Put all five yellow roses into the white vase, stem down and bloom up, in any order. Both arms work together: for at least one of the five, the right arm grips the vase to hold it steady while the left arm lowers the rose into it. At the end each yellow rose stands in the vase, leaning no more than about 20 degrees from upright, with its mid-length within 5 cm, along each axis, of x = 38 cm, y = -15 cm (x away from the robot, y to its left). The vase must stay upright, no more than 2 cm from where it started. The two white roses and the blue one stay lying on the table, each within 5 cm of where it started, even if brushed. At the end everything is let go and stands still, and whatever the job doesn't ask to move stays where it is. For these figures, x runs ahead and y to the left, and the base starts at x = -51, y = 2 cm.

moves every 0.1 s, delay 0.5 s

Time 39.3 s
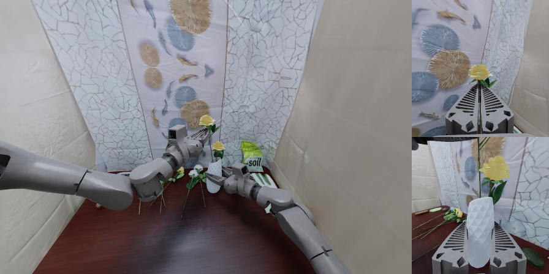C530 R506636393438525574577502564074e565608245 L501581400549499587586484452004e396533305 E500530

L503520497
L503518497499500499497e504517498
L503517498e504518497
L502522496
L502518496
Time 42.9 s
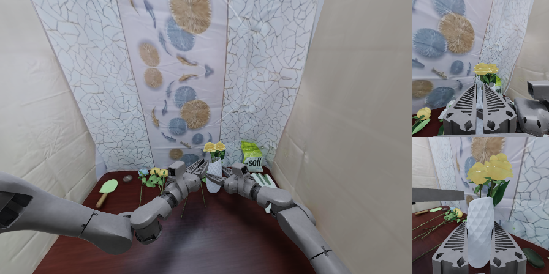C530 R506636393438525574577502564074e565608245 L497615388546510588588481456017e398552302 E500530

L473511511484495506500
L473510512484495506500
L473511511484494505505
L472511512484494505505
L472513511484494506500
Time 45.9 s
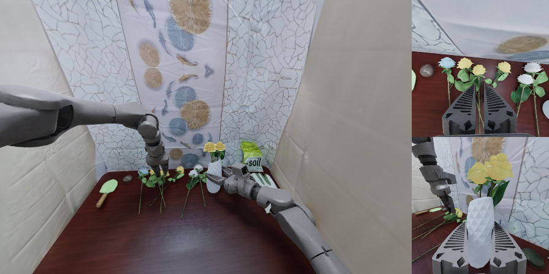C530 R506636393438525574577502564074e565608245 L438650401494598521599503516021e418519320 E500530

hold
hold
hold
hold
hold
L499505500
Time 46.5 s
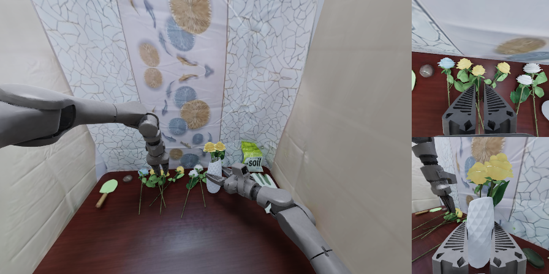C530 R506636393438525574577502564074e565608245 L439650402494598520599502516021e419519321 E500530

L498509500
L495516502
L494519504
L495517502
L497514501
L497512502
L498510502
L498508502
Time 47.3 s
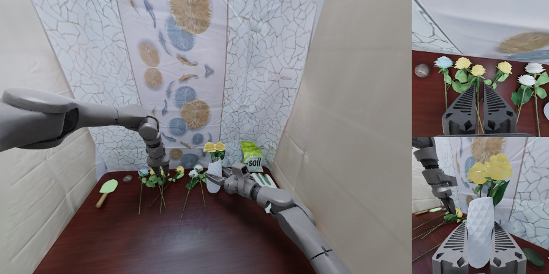C530 R506636393438525574577502564074e565608245 L439654402495598520599501517021e420521321 E500530

L498507502
L497505501
L497505501
L497505502
L498505501
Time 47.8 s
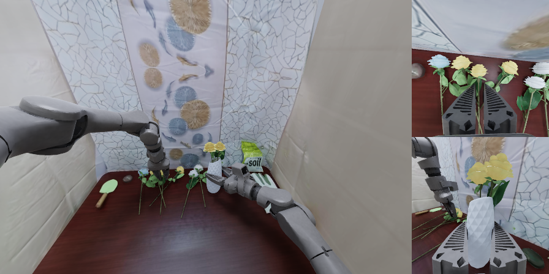C530 R506636393438525574577502564074e565608245 L438660403495598520599501517021e423525323 E500530

L498503501500501501479
L498502501500501501479
L498501501500500501495
L498500501
L497500501
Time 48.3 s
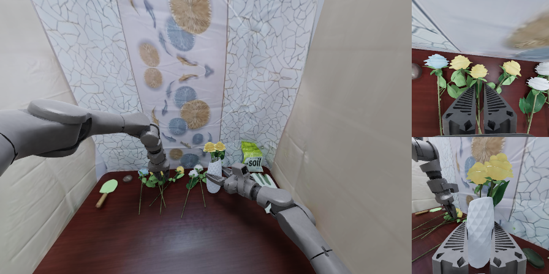C530 R506636393438525574577502564074e565608245 L438662403495598520599501517021e425527323 E500530

L498500500
hold
hold
hold
hold
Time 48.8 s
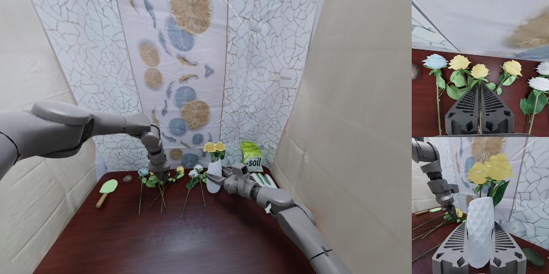C530 R506636393438525574577502564074e565608245 L438663403495598520599502516004e425528323 E500530

L499494501501501500497
L499488501502502500497
L501472501505503499497
L502460501508504498497
L504448501511506497497
L507442500514508497497
L516443496516509496497e447485458
L523445493517509496497e452495456
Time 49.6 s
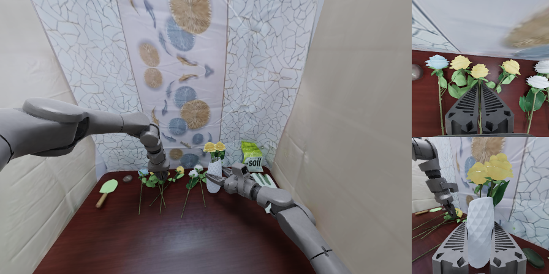C530 R506636393438525574577502564074e565608245 L438660403495598521599502514004e421525321 E500530

L531456487517509496497
L539462485516510495497
L545462486517510494497
L547463486517509494497
L549466483517509494497
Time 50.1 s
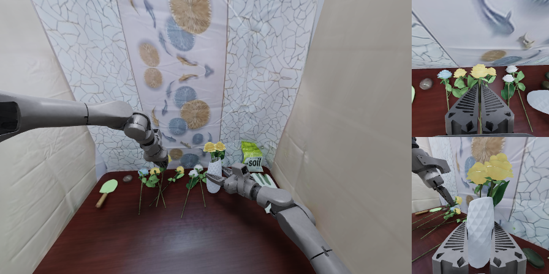C530 R506636393438525574577502564074e565608245 L445635403504590543600496499004e399514307 E500530

L548468482516510495497
L548468482516510495497
L549467482516510495497
L546469481515510495497
L542469481515510496497e497517495
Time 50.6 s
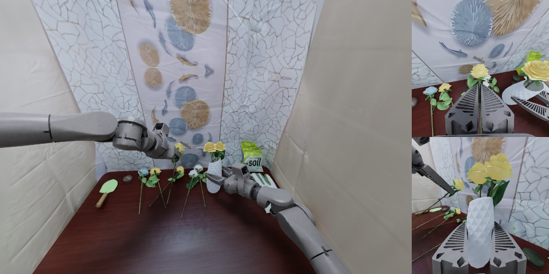C530 R506636393438525574577502564074e565608245 L466615397520572566597491480004e386516292 E500530

L537469481516511497497e495517493
L533476477514511497497
L530473478514511497497
L529469480515511498497
L528469480516511498497
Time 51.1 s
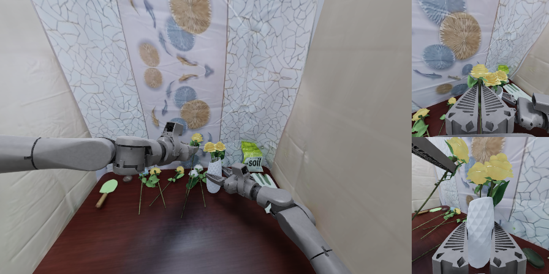C530 R506636393438525574577502564074e565608245 L489596390538547580591494460004e383521288 E500530

L529468480516512498497
L529470480515512498497
L528469482515511498497
L526472484514510498497
L525473485514510498497
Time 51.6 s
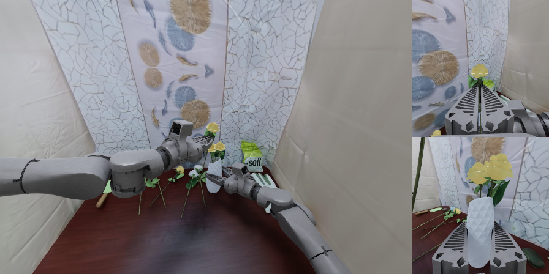C530 R506636393438525574577502564074e565608245 L505579381556521580582505442004e382527285 E500530

L518481489510507499497
L512489493506504499497
L506495497502502499497
L502499500
L501501501
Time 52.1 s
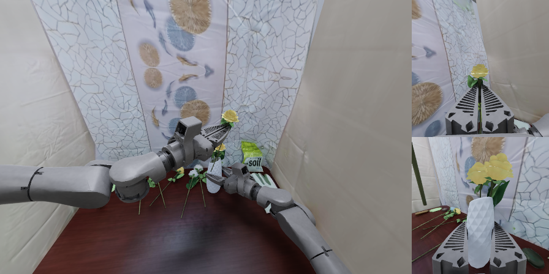C530 R506636393438525574577502564074e565608245 L520561371571497571569520431004e382530287 E500530

hold
hold
hold
hold
hold
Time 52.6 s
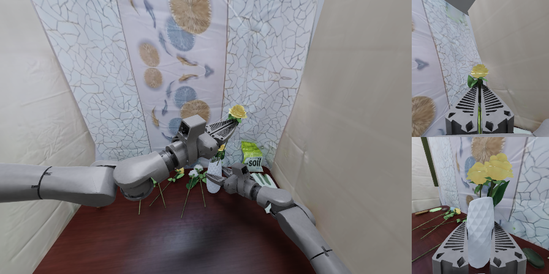C530 R506636393438525574577502564074e565608245 L524557369574491566566525429004e384531289 E500530

hold
L500500505
L501500510
L502501521
L503500530
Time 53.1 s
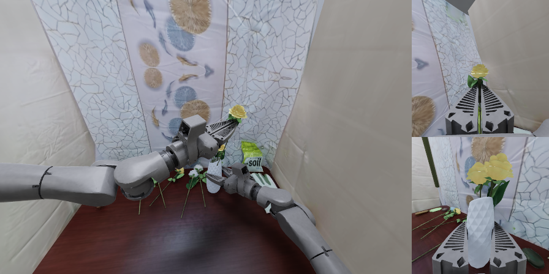C530 R506636393438525574577502564074e565608245 L524557369574491566566525429004e384531290 E500530

L502506532500500501497
L501511530
L498522520
L495532512
L496531505
L496531502
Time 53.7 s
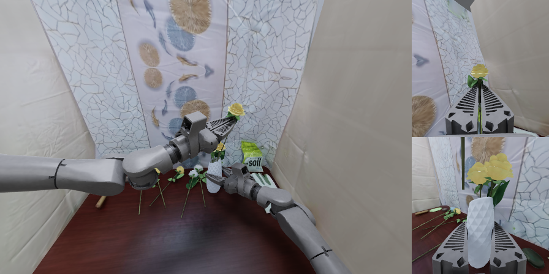C530 R506636393438525574577502564074e565608245 L524558378574491566566524429004e387531294 E500530

L496534501e504523500
L496534501e504523499
L495538499
L495536500
L493533502499501498497
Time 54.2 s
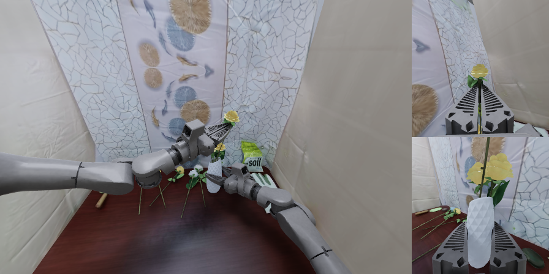C530 R506636393438525574577502564074e565608245 L522569387574492567566524429004e391536299 E500530

L493531502498501497497
L493530502498501496497
L493530502497501496497
L496519500498500497497e505517497
L497516500e504515497
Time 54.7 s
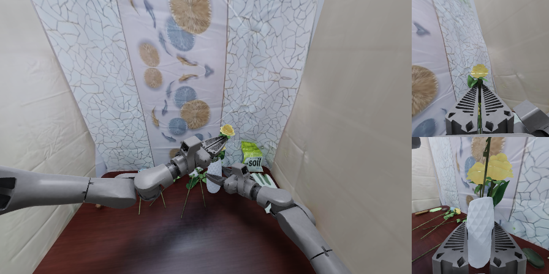C530 R506636393438525574577502564074e565608245 L519585389574491567566524429004e393546300 E500530

L497522498
L498521499
L500515499499501500497
L500512499
L499510500
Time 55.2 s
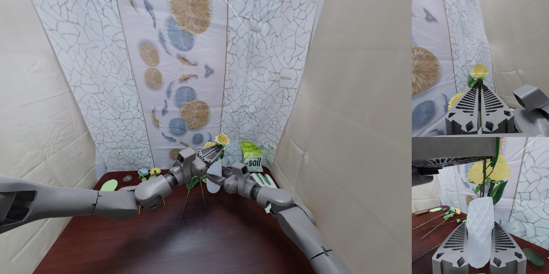C530 R506636393438525574577502564074e565608245 L516596390574488566567518428004e398554301 E500530

L499509500
L499508501
L499507501500500499497
L499508501
L498510501
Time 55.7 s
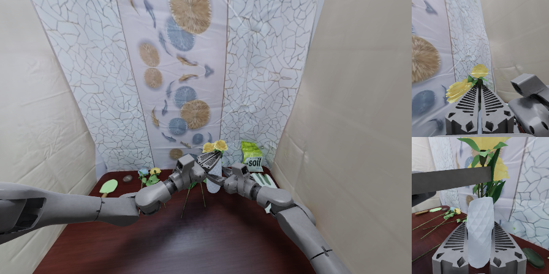C530 R506636393438525574577502564074e565608245 L515604390574489566567517428004e400559301 E500530

L498510501
L498507502499499500515
L499504502499499500515
L499503502499499501512
L499502501
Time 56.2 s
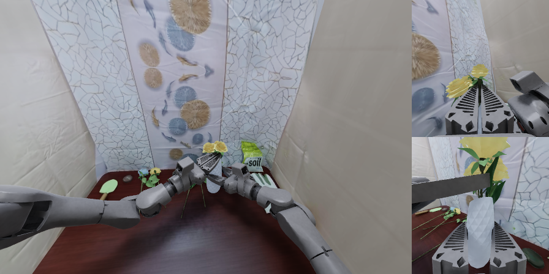C530 R506636393438525574577502564074e565608245 L515606390575487565567517427004e402562301 E500530

hold
hold
hold
hold
hold
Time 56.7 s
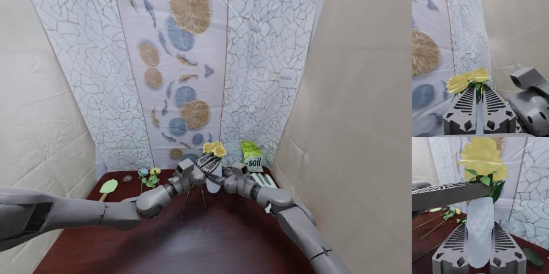C530 R506636393438525574577502564074e565608245 L514608390574488566567516428017e403563301 E500530

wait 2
L497500497
L493500493
L484501488
L478501484498499500500
L472506486494497500500
L469508490492495500500
L467511500488492500500
L468513507485490501500
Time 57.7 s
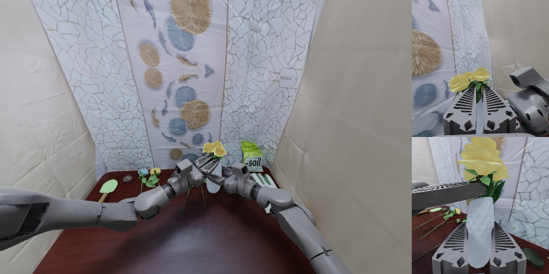C530 R506636393438525574577502564074e565608245 L512608389574489566567516428017e400561300 E500530

L470513510484490501500
L470512510483490501500e482480481
L471512510483490501500e484481482
L472517506483490501500
L471516508484490501500
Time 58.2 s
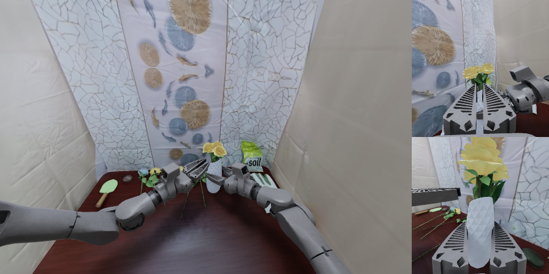C530 R506636393438525574577502564074e565608245 L498612385568499573573506432017e391555292 E500530

L471511510484490500500
L471511511484490500500
L472511511484490501500
L473511510484490501505
L473510510484490501505
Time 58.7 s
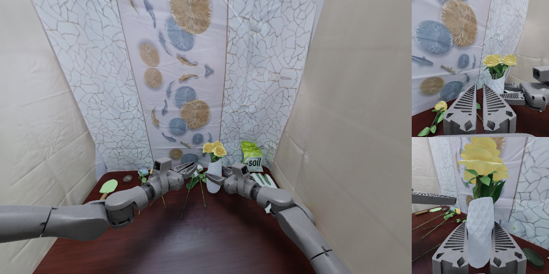C530 R506636393438525574577502564074e565608245 L484621389554524581584488448017e383545285 E500530

L473510511484490501500
L473510511485490501500
L472511512485490501500
L472511512484490501500
L473510512484490501500
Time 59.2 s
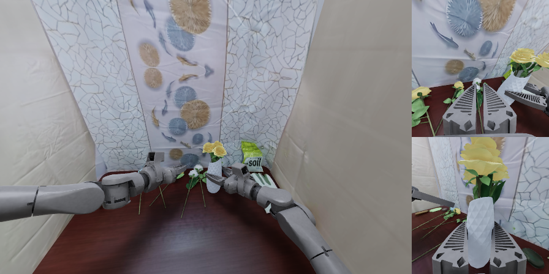C530 R506636393438525574577502564074e565608245 L469629393538549578592476470019e381536282 E500530

L473510513484491501500
L473511513485491501500
L473511513485490501500e513499522
L474511512484490500500
L475517508483490500500
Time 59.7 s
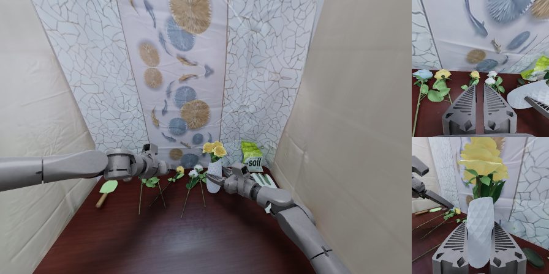C530 R506636393438525574577502564074e565608245 L455636397524572566596472495020e382530286 E500530

L486509506490494501500
L489505508492495500500
L486508506490494500500
L484507507491494500500
L493503505495497500500
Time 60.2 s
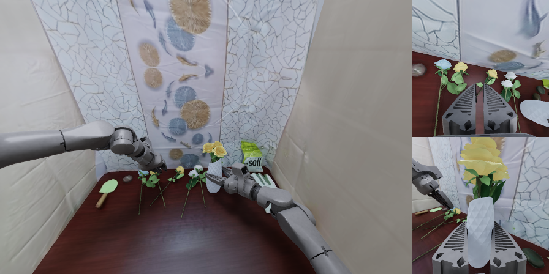C530 R506636393438525574577502564074e565608245 L440643401513588545595476520020e388528297 E500530

L494503504495497500500
L493504503494497500504
L493504504495497500504
L496503503496497500500
L497503503497498500500
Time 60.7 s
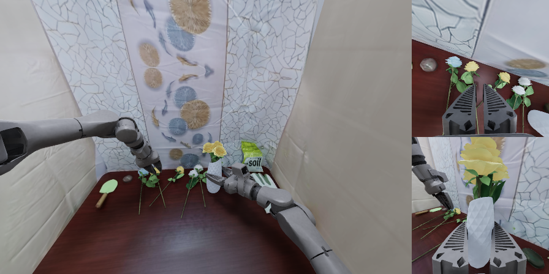C530 R506636393438525574577502564074e565608245 L432647403508595532592481533020e397528307 E500530

L498502502498499500500
L498502502498498499500
L497502502497498499500e516496511
L496502502497498500500e519496513
L501496507
